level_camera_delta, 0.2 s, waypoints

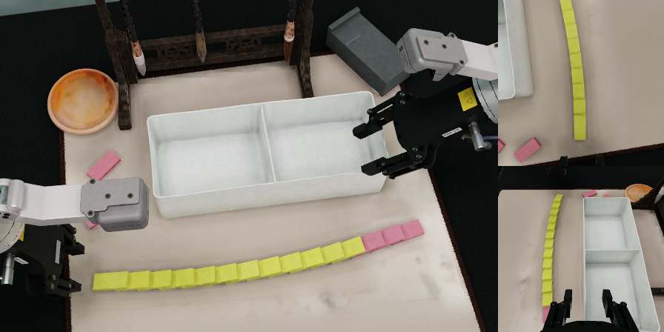R 139 669 351, -76 64 -10, -13 -1 99, 41. L -201 721 226, 26 97 1, 4 0 -100, 37. Camera 804, 0 90 44, 100 0 0

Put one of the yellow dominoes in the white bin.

R500500500500500500499 L500500500500500500499
